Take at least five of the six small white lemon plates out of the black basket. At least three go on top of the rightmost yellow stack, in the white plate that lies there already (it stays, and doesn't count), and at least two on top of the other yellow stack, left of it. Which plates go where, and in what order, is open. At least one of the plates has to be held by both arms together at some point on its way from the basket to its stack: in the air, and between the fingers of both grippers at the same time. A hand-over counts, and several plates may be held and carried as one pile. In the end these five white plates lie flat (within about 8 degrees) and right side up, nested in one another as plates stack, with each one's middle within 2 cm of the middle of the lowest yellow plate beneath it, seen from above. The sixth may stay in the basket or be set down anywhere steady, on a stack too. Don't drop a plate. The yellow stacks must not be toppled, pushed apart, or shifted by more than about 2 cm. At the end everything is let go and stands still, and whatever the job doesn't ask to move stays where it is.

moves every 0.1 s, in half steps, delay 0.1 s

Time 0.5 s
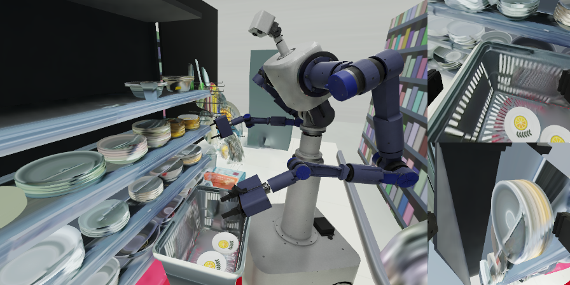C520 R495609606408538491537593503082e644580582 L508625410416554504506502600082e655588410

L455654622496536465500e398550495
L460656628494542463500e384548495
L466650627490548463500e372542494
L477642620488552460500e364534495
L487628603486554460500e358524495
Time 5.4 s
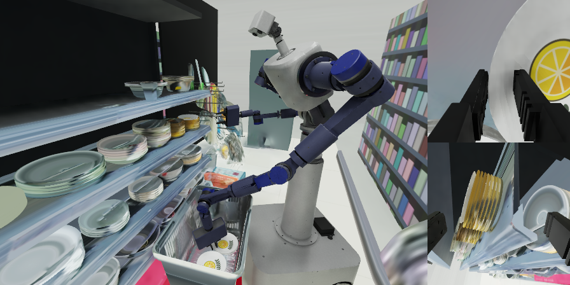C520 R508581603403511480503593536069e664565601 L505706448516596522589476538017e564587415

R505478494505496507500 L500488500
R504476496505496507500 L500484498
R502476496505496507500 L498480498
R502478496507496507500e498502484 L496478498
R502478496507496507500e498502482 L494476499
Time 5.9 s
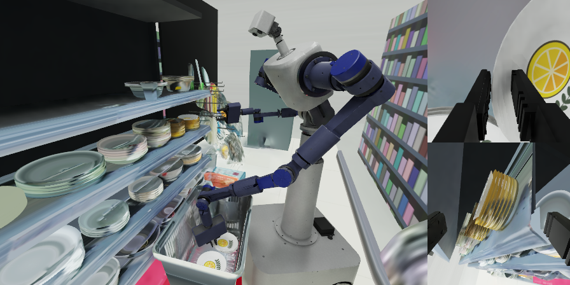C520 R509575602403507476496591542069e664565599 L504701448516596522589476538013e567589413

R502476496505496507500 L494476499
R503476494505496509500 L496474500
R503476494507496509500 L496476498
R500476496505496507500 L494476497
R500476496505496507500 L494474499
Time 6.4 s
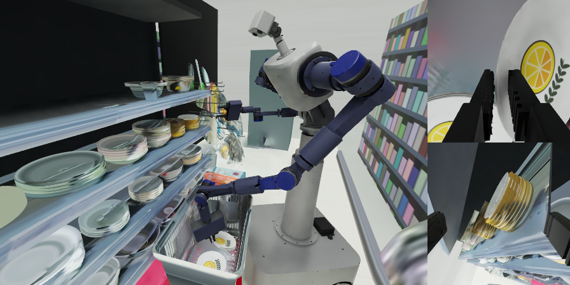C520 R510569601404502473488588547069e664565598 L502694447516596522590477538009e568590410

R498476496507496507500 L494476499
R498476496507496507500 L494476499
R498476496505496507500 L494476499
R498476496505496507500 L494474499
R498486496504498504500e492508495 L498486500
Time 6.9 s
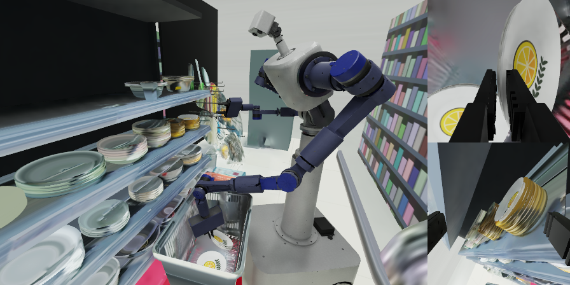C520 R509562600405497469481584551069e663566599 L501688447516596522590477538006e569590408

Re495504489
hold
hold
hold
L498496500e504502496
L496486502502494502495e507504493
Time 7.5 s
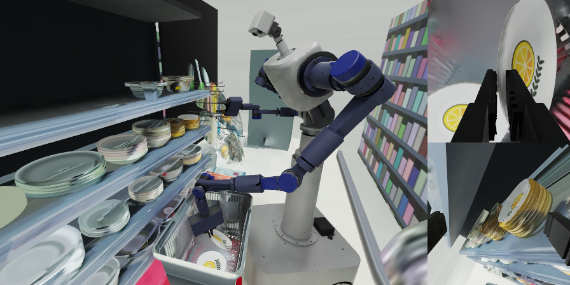C520 R509562600405496469480584551069e662567599 L501687447516596521590477538006e570590407

L493472505502488502495e514506485
L495462506502484500495e514506483
L495448506502480500495e517506478
L497438506502476500495e521508474
L499426506502472502495e525508471
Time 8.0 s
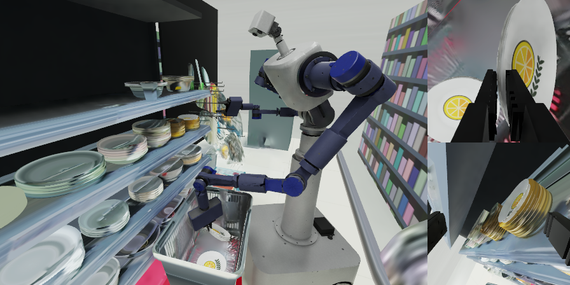C520 R509562600405496469480584551069e662567599 L499675449511596525582477553006e573592402

L506416505504470502495e530508467
L514410502504470500495e530508463
L522406500504468500495e530506463
L528402497504468500495e534506461
L539400492504470500495e534504461
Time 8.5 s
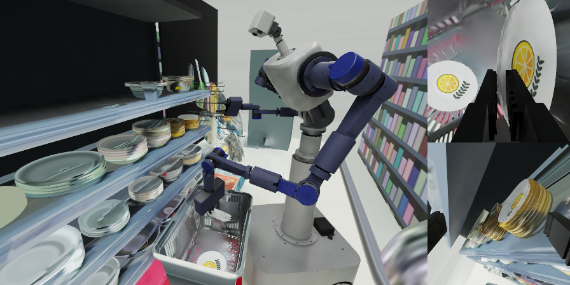C520 R509562600405496469480584551069e662567599 L504647449500595531560475576006e582593392

L545400491504470500495e534502463
L551404489504472500495e534502463
L556408488504474500495e532500465
L558416486504474500495e532498467
L558424486502476500495e529498471
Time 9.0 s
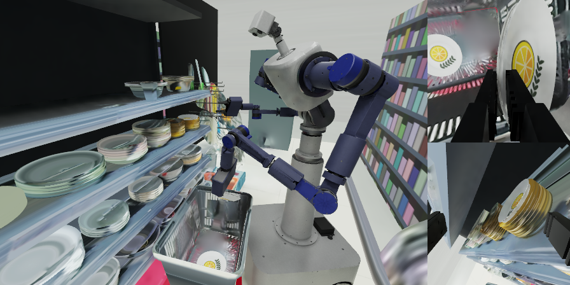C520 R509562600405496469480584551069e662567599 L516625446493594533540472588006e590594384

L554436486502480498495e523498474
L550444487504484500495e523496476
L541454488502488500495e520498482
L531468491500490500495e511498487
L517482494e507498491
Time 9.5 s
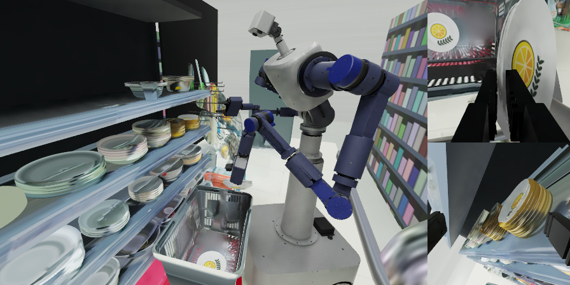C520 R509562600405496469480584551069e662567599 L528611443488594533526471592006e595593379

L506494497e504500496
hold
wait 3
L488496519504498502495e493502509
L460488572511494505495e464504532
L427474639521492508495e431502561
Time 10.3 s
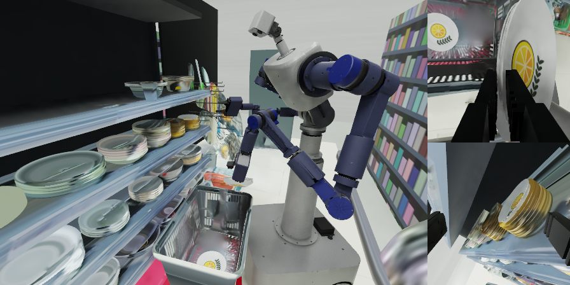C520 R509562600405496469480584551069e662567599 L525609449485592536523468592006e590592384

L404452701529492513495e400496590
L399424749534492518495e383482612
L414396776538494520495e378464628
L441376789538500522495e381446636
L472368781534504522495e391430635
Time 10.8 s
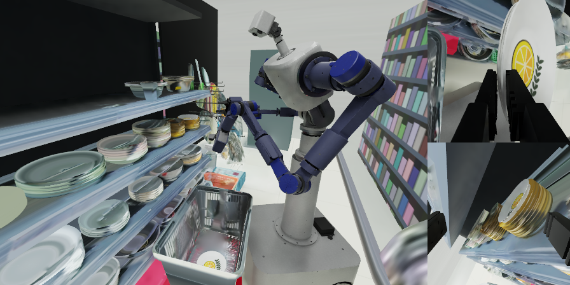C520 R509562600405496469480584551069e662567599 L503589514470574561523444579006e566586409

L502370756530506519495e410422627
L525386714526508519495e434426608
L533412658518510516495e457438582
L524446591511506511495e477460550
L510478535504502504495e492484519
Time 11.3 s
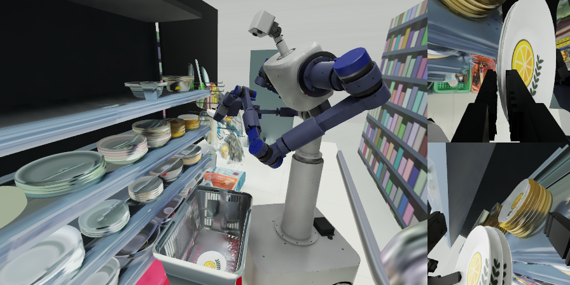C520 R509562600405496469480584551069e662567599 L508564563465555576536433565006e549572434

L501496506
hold
hold
hold
R495514487504500500500e496502485
R485534456508500501500e485506454
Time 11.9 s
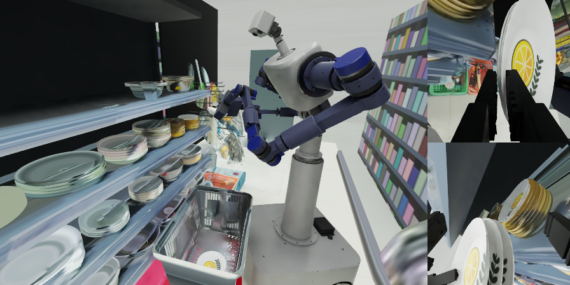C520 R509562598405497469480583553069e662567597 L507565564465555576536433565006e548570435

R482534446506500503500e482506446
R491514471e491502473
R499502494
hold
hold
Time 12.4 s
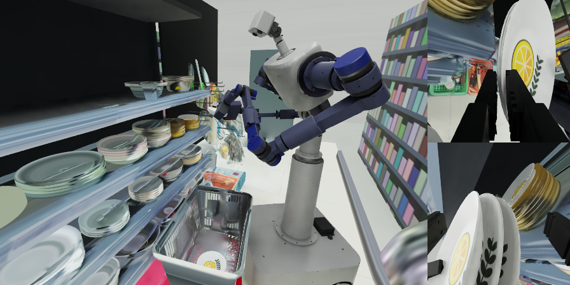C520 R507567591405496468478581555069e660568591 L507564564465555576536433565006e548570435

hold
R498500500500500500460
R500500500500500500460
R500500500500500500460
R500500500500500500461
R500500500500500500474
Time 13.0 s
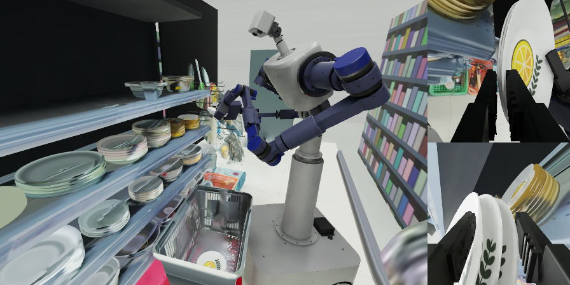C520 R506567592405497469479580555016e660568591 L507564563465555575536434566008e548570435

R500500500500500500485 L500500500500500500493
R500500500500500500488 L502500502500500500492
R500500500500500500488 L502500500500500500492
R500500500500500500488
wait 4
L500500500500500500532
L500500500500500500532
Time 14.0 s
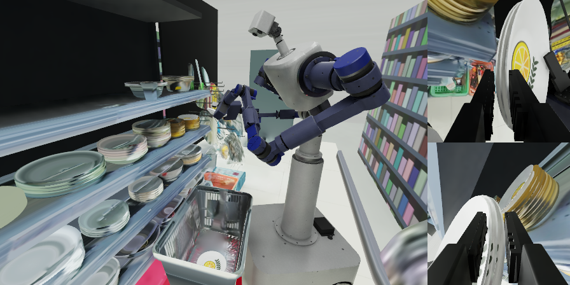C520 R507567592405496469479581554009e660568591 L507564563465555576536434565019e548570435

R500500500500500500492 L500500500500500500521
R500500500498500500493 L498502500500500500505
R500500500500500500493
hold
hold
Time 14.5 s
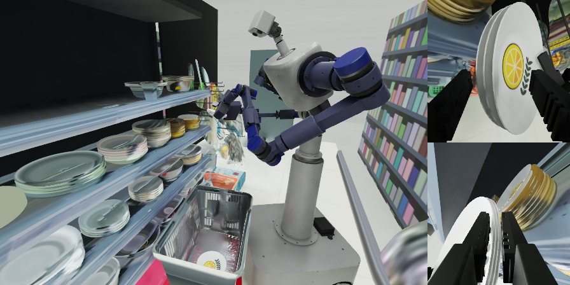C520 R506567592405497469479581555008e659568591 L507564564465555576537433565040e548570435

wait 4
L503496490500500496500
L508490481501498494500
R492500499 L509492475501498492500
R484498500 L507496473501498492500
R482498500500500498493 L505498472501498492500
R482500500 L505498472503498492500
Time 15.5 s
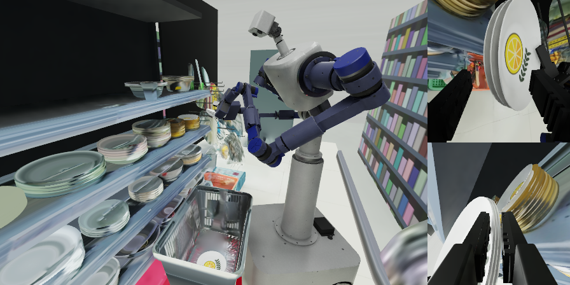C520 R504567592405498469480581555008e658571593 L509562558468556576531431565040e548571432

R482498500500502498493 L507500473503498492500
R484498500 L507500477501500492500
R482498502498500498493 L505502476501500492500
R475498503496502498493 L503504474501498492500
R473496505500502498493e473526509 L503506472501498492500
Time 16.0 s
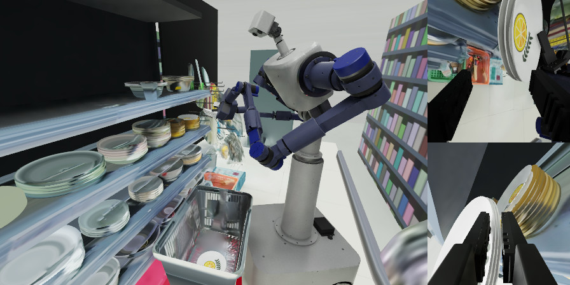C520 R499567592405499470482582554008e654575596 L511562551471557577526428564040e549574428

R477496506500502496493 L505504476501498494500
R475496505498502496493 L505506474501498492500
R475496505 L503506474501498492500
R473496507500502498493 L503508472501498492500
R475498507 L505508474501500492500
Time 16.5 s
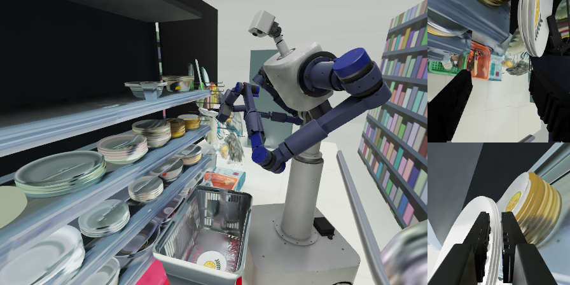C520 R492566593404502472486584552008e646582598 L512564544474559577520425564040e551576424

R477498508 L503508476501500492500
R475498507498500498493 L503508474503498492500
R473498507 L503508472503498492500
R475498507 L503508476501498492500
R475500505 L503508476501498492500
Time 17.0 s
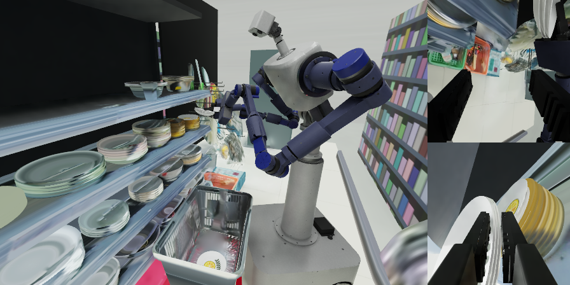C520 R486566595404503471487585551008e638588597 L513566538477559577513423563040e553579419

R473500505 L505510474501498492500
R473498505 L503512472501498492500
R475498505e467514486 L503508476501500494500
R475500503e467514484 L503508476501500492500
R474498501 L503510474501498492500
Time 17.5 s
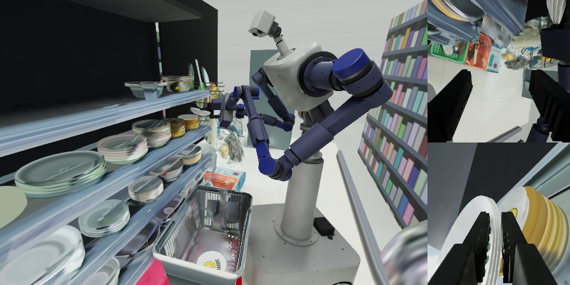C520 R479566596404503471487585552008e629592596 L514568531481560578507422562040e555581414

R472498501 L503512472501498492500
R474500501 L503510474501498492500
R476498499 L503510476501498492500
R474498499 L505510474501498492500
R472500497 L503510474501498492500
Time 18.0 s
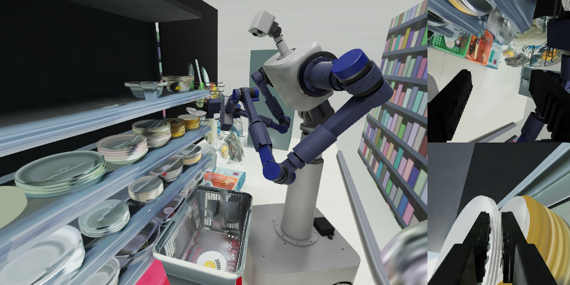C520 R473566596404503472487584552008e621595594 L515570524484561578501421561040e558583409

R474500497500500498493 L503510476501498492500
R476504497502502496493 L503510476501500494500
R476506497502502496493 L503510476503500494500
R476508499501500494493 L503510476503498492500
R476510499503500494493 L505510474501498492500
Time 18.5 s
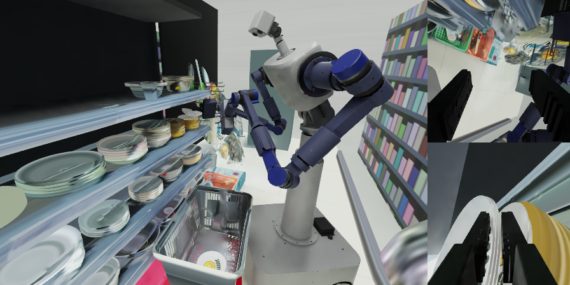C520 R466567595404507472491585553008e613597592 L515573518487560579495420560040e561585405

R480508498503500494493 L505510474501498492500
R484508498 L503512474501498492500
R486504500500500496493 L503512476501498492500
R490504499 L503510476501498492500
R496500500502500500514 L503510474501500492500
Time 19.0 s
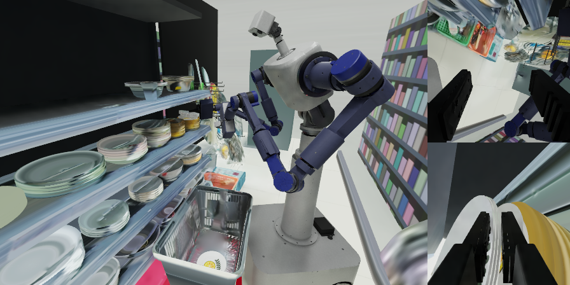C520 R462569594405511472494584554008e608598591 L516576511490560579488420559040e565587400

R498496498500500504500 L503512474501500492500
R500494496499500506509 L503512476501498492500
R500492496497500508500 L505510476501498492500
R500496500 L505510474501498492500
R499500506 L503512474501498494500
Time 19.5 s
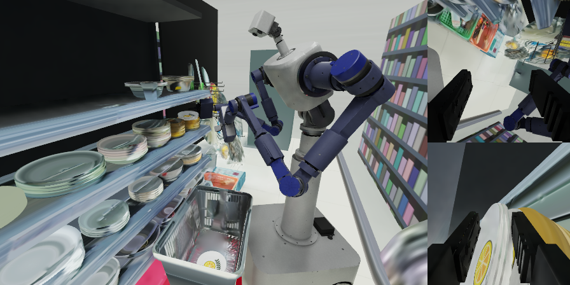C520 R462567594404506472490585552022e608598591 L517578505493560580481421558040e568588396

R499502512 L503512476501498494500
R498502514e494502501 L504510478501500492500
R499500512e494502497 L502506484
R498500514 L502504486500498496500
R498500516 L503506486
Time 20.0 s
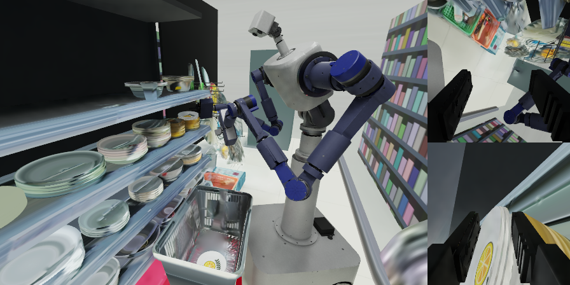C520 R462567597404506472490585552022e608599592 L518580500496560580477422558040e570589392

R498500518 L502508484500500496500
R501500512 L501504490
R503502508 L501504492500500496500
R505502511 L501506490
R505500513 L501506488500498496500
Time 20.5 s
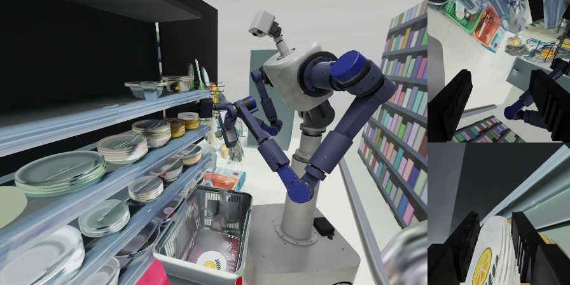C520 R462567600404505472490585552022e607599595 L519582497497560580474422557040e572589390

R503500510 L501504490
R505502509 L501504492
R507502507 L503504492500500498500
R506502505 L503502492
R506502505 L501502492500500498500
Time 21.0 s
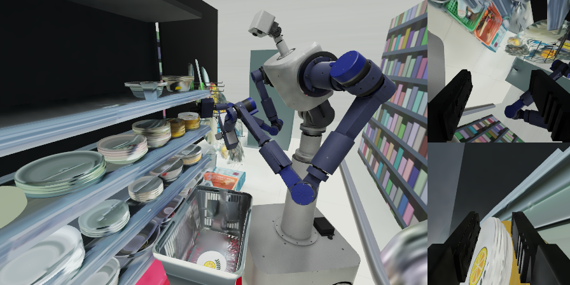C520 R463567602404506472490585552022e609599596 L519583495498560580472423557040e573589389

R506500505 L501502494
R506500505 L501504494500500498500
R504500504 L500502496
R504502502 L500502496500500498500
R504502502 L501502494
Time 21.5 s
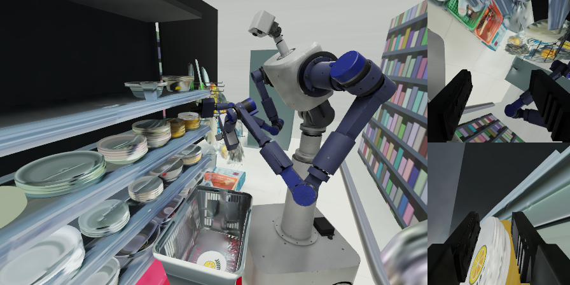C520 R465567603404506472490585551022e610599597 L519583493499559581471423556040e574589388

R506500503 L501502494
R506500503 L500502496500498498500
R504502502 L500502496
R504502502 L501502494
R506500503 L501504494500500498500
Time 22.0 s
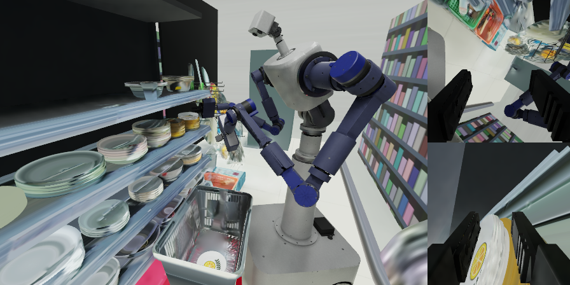C520 R466567604404506472490585551022e611599598 L519584492499559581469423556040e575589387

R506500503 L501504494
R504502500 L500502496
hold
hold
hold
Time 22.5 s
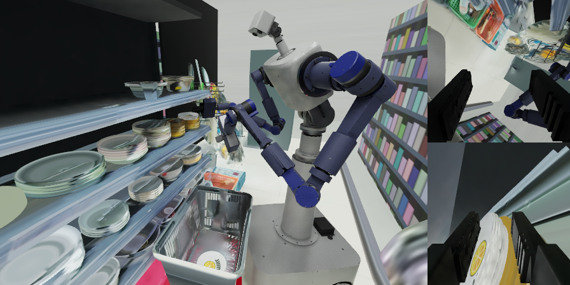C520 R467568604404506472490585552022e612598598 L519584491500559581469423556040e575590388

hold
L490516495496500500500e499502506
L467560484482500498500e493504525
L445610468464500498500e485504547
L441644451450504495500e479504564
L456656439443508488500e478502574
L481644434443512484500e480500576
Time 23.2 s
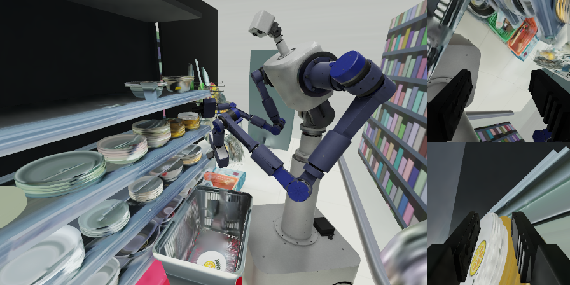C520 R467568604404506472490585552022e612598598 L508614480505583555468449580040e572590398

L501620434448514480500e484498571
L514584447460512482500e486496557
L513544469475508487500e492496535
L505512490492504495500e497498514
hold
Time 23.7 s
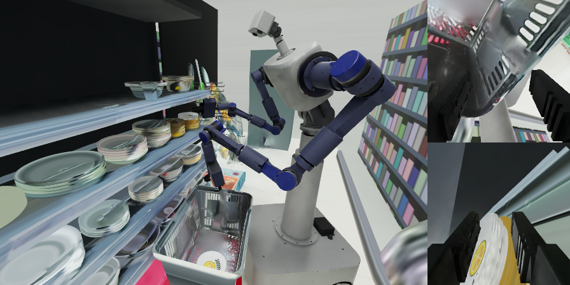C520 R467568604404506472490585552022e612598598 L510634469521594526472480594040e569590411

hold
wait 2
L494514497498498502500e502500502
L479554486491498505500e505502507
L465602468483498508500e511504513
L460640445472500513500e516506520
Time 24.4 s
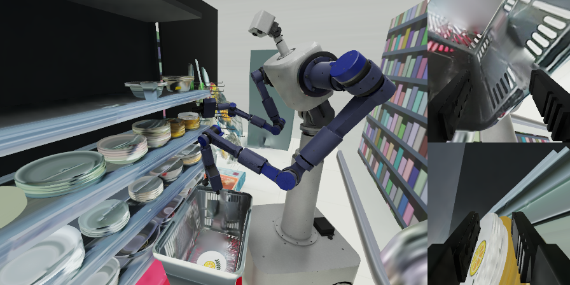C520 R467568604404506472490585552022e612598598 L505645465517596520471485595040e570590413

L466660426466508514500e520508522
L479662411464518514500e522508522
L492648407464524514500e522508520
L504626412467528510500e520508518
L508594430473526505500e514504516
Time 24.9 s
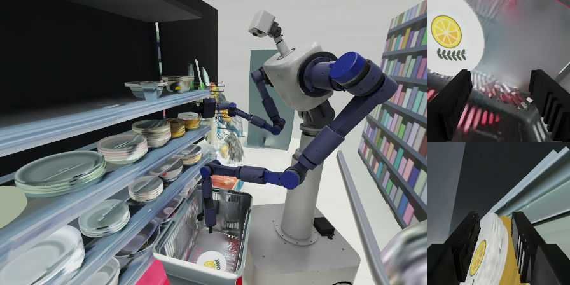C520 R467568604404506472490585552022e612598598 L500684442504599487489513598040e575592417

L507554458484516502500e509502511
L503518486494506501500e504502504
L502504498
hold
hold
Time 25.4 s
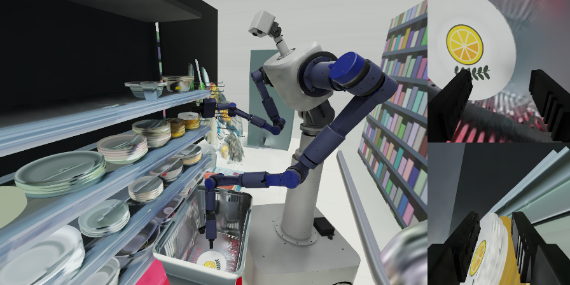C520 R467568604404506472490585552022e612598598 L501691437502598479496521598040e576592419

hold
L500510504500500500486
L499522506500500500486
L497526506500500500493
L498526504
L500526502
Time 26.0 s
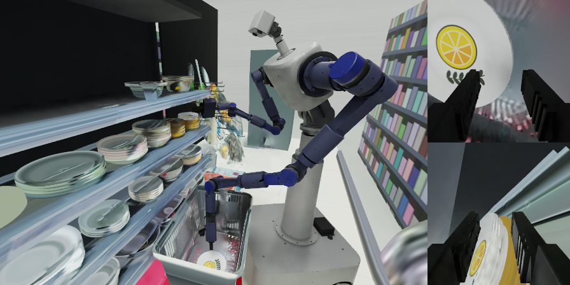C520 R467568604404506472490585552022e612598598 L501697438502598479496521598028e574591421

L500526498
L498524496
L498524496
L500522496
L500518496
